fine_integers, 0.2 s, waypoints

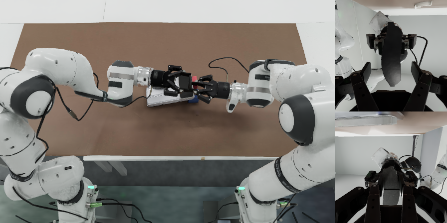R 406 -112 161, 14 99 -1, -99 14 0, 33. L 407 -102 195, -14 -99 1, 99 -14 0, 77. Camera -154 -19 1092, 43 1 -90, 0 -100 -1
40629,-11159,16101,-11104,12790,11050,3299,40710,-10169,19480,13109,11317,-13179,7658

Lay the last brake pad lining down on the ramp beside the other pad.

40474,-11328,16260,-11057,12755,11041,19,40644,-10143,19569,13069,11347,-13192,7593
